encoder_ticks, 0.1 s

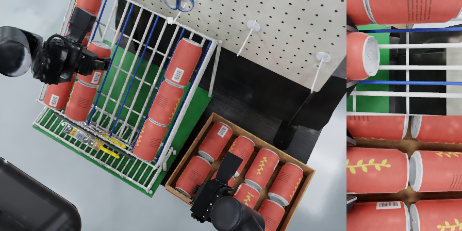R joints -36 -41 77 -90 -109 24 -56, 383 -163 42, 26 -2 -97, -4 -100 1, 71. L joints -44 61 -62 -104 100 30 49, 520 295 236, 63 6 -77, 5 -100 -3, 63. Camera 140 -177 1111, 35 21 -91, 51 -86 0
1635,1580,2924,1026,811,2321,1412,71,1550,2746,1341,859,3185,2385,2607,63

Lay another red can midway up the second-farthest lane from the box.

1635,1580,2924,1026,811,2321,1412,71,1550,2746,1341,859,3185,2385,2607,22
